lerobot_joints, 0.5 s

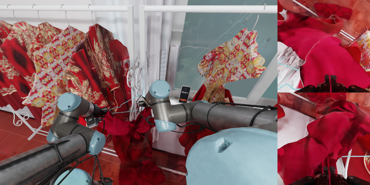R joints 104 -95 136 -164 -89 2, 439 -2 1274, 52 14 -84, -21 98 4, 6. L joints 69 -115 153 -158 -86 -39, 379 270 1240, 49 -11 -87, -27 92 -27, 6. Camera -112 -1 1853, 75 7 -65, 6 -100 -4
{"right_j1.pos": 103.7, "right_j2.pos": -95.2, "right_j3.pos": 136.1, "right_j4.pos": -163.6, "right_j5.pos": -89.1, "right_j6.pos": 2.4, "right_grip.pos": 6, "left_j1.pos": 69.3, "left_j2.pos": -114.8, "left_j3.pos": 152.9, "left_j4.pos": -158.0, "left_j5.pos": -85.9, "left_j6.pos": -39.2, "left_grip.pos": 7}

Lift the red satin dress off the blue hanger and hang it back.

{"right_j1.pos": 103.3, "right_j2.pos": -93.3, "right_j3.pos": 134.9, "right_j4.pos": -164.2, "right_j5.pos": -89.0, "right_j6.pos": 2.0, "right_grip.pos": 0, "left_j1.pos": 72.0, "left_j2.pos": -110.8, "left_j3.pos": 152.1, "left_j4.pos": -162.2, "left_j5.pos": -88.0, "left_j6.pos": -37.6, "left_grip.pos": 0}
